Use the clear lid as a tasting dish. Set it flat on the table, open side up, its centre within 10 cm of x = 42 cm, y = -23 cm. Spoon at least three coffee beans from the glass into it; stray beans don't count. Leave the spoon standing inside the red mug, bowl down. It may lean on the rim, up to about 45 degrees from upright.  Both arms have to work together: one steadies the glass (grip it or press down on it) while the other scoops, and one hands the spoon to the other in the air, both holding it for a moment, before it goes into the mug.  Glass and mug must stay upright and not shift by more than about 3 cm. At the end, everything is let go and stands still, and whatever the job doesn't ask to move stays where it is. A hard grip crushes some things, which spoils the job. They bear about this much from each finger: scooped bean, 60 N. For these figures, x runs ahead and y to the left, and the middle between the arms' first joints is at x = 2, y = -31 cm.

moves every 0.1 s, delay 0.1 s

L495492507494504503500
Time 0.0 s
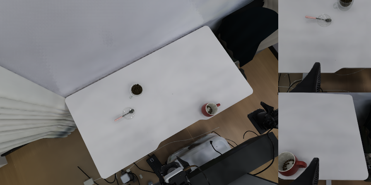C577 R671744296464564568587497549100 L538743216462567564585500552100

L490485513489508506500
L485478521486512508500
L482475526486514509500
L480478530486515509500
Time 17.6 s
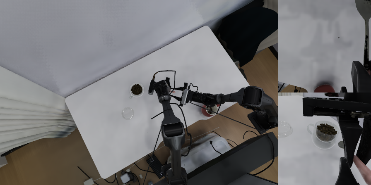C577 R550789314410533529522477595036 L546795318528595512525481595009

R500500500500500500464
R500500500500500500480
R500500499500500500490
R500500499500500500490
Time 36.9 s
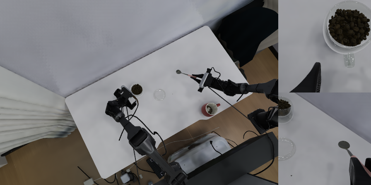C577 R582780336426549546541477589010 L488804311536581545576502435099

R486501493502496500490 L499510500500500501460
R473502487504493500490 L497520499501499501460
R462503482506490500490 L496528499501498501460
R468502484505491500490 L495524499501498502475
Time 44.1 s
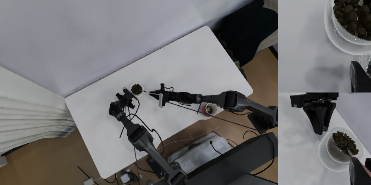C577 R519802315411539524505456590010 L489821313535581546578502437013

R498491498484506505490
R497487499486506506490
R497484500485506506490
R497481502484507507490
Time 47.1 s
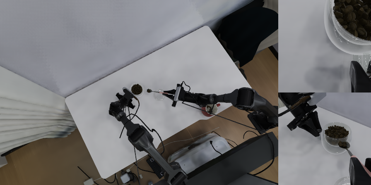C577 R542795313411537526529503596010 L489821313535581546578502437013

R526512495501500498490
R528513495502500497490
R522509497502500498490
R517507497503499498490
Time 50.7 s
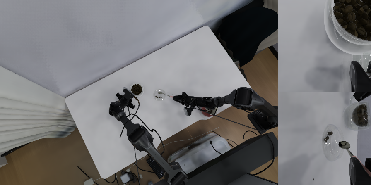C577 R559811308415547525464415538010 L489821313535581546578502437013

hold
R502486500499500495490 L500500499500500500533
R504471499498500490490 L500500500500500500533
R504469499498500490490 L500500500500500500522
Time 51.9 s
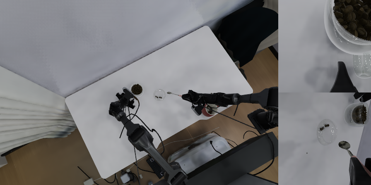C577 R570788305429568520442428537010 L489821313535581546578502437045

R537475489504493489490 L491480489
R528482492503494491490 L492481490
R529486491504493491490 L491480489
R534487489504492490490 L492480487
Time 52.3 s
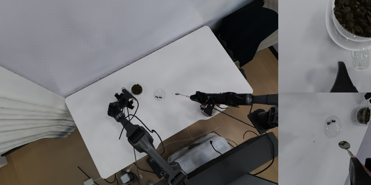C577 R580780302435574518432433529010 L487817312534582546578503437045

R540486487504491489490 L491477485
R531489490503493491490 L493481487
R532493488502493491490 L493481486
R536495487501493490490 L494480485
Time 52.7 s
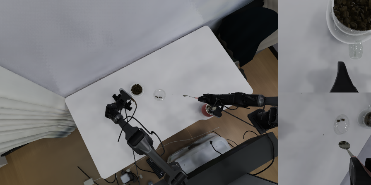C577 R591775299440579517424438518010 L484811309534582547578503438045

R542496485502491488490 L493477483
R531497488501494490490 L494482487
R531501488500495489490 L497488491
R536504486499494487490 L500494494
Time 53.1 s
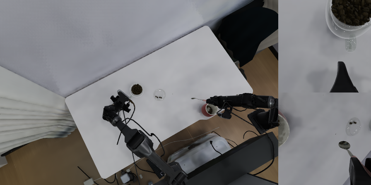C577 R602774295448584514416446510010 L482806305534582547578503438045

R539506486499493485490 L501496495
R541510483498494482490 L501496496
R538511481497496481490 L500496496
R532510484497497483490 L500497497
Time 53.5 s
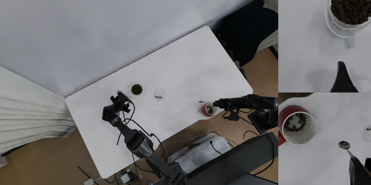C577 R613776291460591510409460504010 L482806305535581546578502438045

R527507484499498485490 L500498498
R522504485502499487490
R519502486503499488490
R516501489503500490490
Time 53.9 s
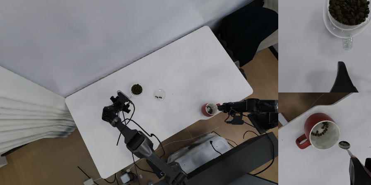C577 R621778285474596509403474501010 L482805304535581546578502437045

R512500492503500492490
R508498493505501493490
R505496494508501494490
R504495494509502494490
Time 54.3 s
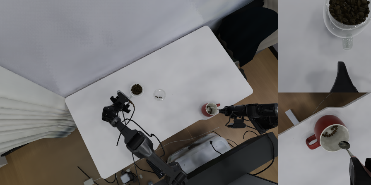C577 R624779282481597513402481498010 L482805304535581546578502437045

R504495495510502494490
R503495496509503495490
R502496499506503497490
R502497501503502498490
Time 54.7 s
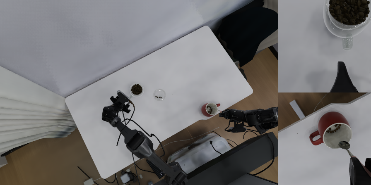C577 R625778280485596522401486496010 L482805304535581546578502437045

R501498502
R501498502
R502498502
R501498502
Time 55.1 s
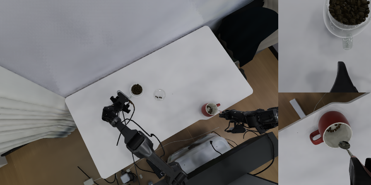C577 R625778279486596523401486496010 L482805304535581546578502437045

R501498502
hold
hold
hold
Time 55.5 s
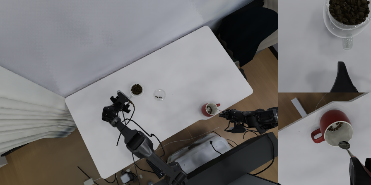C577 R625777280487596524401487497010 L482805304535581546578502437045

hold
hold
R500515501502496499490
R499530502503492498490
R500532502503491498490
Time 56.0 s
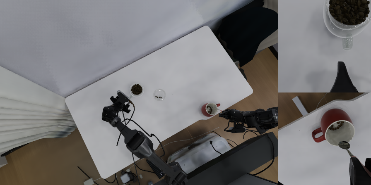C577 R625779281488596526401489495010 L482805304535581546578502437045

R501535500502490498490
R502535498502490497490
R503527497501493498490
R503524498501494497490
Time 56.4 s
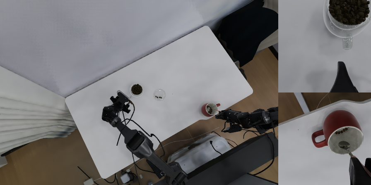C577 R625790282489595528401493484010 L482805304535581546578502437045

R502523499501495496490
R503519499501497497490
R503517498501498497490
R502516498
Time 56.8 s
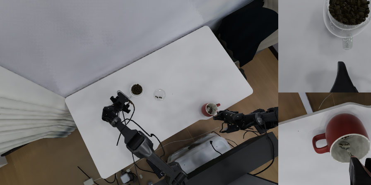C577 R625796282492595530402498480010 L482805304535581546578502437045

R502515498501499498490
R502511498
R500509497
R498508497500501500490
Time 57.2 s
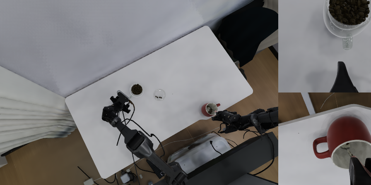C577 R625801282494595531402500479010 L482805304535581546578502437045

R497509497
R495509497
R495507496500501501490
R496504496
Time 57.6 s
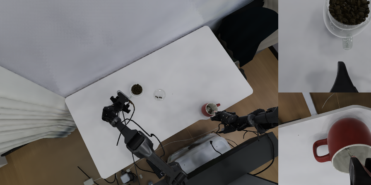C577 R625803282495594532402502480010 L482805304535581546578502437045

R497502497
R498501497
R499501498
R499501498
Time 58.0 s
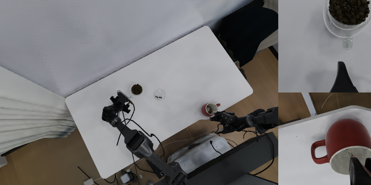C577 R624804282495594533402501481010 L482805304535581546578502437045

R500501498
R500501498
hold
R501500499500500500530
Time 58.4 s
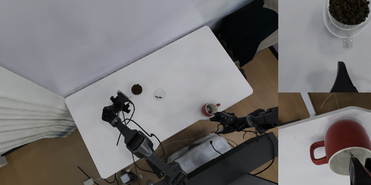C577 R624804281494594532402500481010 L482805304535581546578502437045

R501500500500500500530
R501500500500500499522
hold
hold
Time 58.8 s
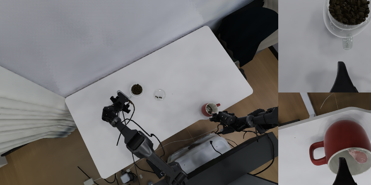C577 R624804281494595532402500481039 L482805304535581546578502437045

hold
hold
R499489498501501500500
R498477496502501501500
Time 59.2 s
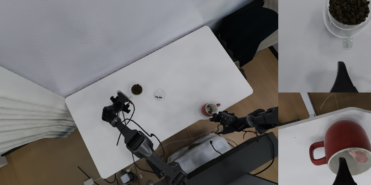C577 R624804281494595532402501480039 L482805304535581546578502437045

R499468493
R500465491
R504465488499500500500
R506466487498500499500
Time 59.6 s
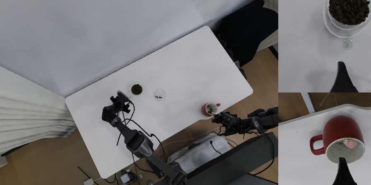C577 R623795279493594534402500481039 L482805304535581546578502437045

R505477491
R503487495
R501494498
R500496499
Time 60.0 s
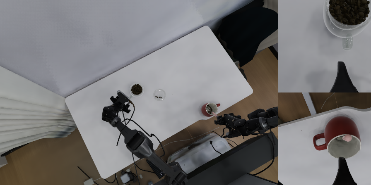C577 R625789276495595532402501481039 L482805304535581546578502437045

R499496500
R499496500
R499497500
hold
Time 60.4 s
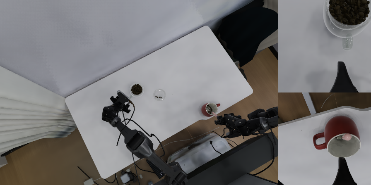C577 R625788276494594532402501481039 L482805304535581546578502437045

hold
hold
hold
hold
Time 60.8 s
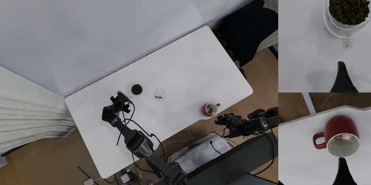C577 R625788276494594532402501481039 L482805304535581546578502437045

hold
hold
hold
hold
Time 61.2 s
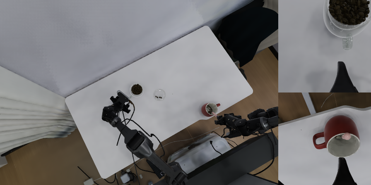C577 R625788276494594532402501481039 L482805304535581546578502437045

hold
hold
hold
hold
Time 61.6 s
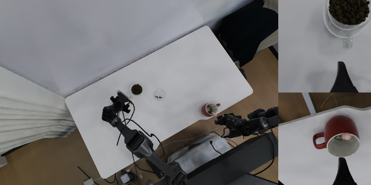C577 R625788276494594532402501481039 L482805304535581546578502437045

done
